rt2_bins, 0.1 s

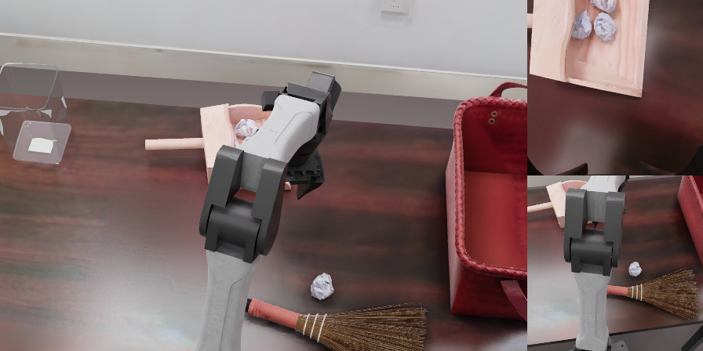R 367 -191 82, 36 16 -92, 1 -99 -17, 56. Camera -544 23 1196, 65 -13 -75, -19 -98 0

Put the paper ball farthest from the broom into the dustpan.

0 108 126 129 126 137 121 42
